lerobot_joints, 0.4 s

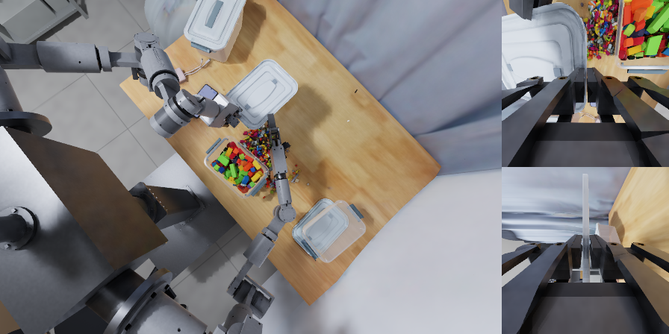R joints 104 -93 -83 -73 100 47 -9, 510 -54 271, 53 85 1, 1 0 -100, 11. L joints 19 102 -29 -86 -42 115 -9, 418 33 283, 34 2 -94, -94 -5 -34, 3. Camera 263 -215 1100, 9 9 -99, 75 -66 1
{"right_j1.pos": 103.7, "right_j2.pos": -93.5, "right_j3.pos": -83.1, "right_j4.pos": -72.5, "right_j5.pos": 99.9, "right_j6.pos": 46.7, "right_j7.pos": -9.3, "right_grip.pos": 15, "left_j1.pos": 19.1, "left_j2.pos": 102.2, "left_j3.pos": -28.7, "left_j4.pos": -86.1, "left_j5.pos": -42.4, "left_j6.pos": 115.4, "left_j7.pos": -8.5, "left_grip.pos": 4}

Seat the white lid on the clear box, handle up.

{"right_j1.pos": 103.7, "right_j2.pos": -93.5, "right_j3.pos": -83.1, "right_j4.pos": -72.5, "right_j5.pos": 99.8, "right_j6.pos": 46.8, "right_j7.pos": -9.4, "right_grip.pos": 0, "left_j1.pos": 19.1, "left_j2.pos": 102.2, "left_j3.pos": -28.7, "left_j4.pos": -86.1, "left_j5.pos": -42.4, "left_j6.pos": 115.4, "left_j7.pos": -8.5, "left_grip.pos": 24}
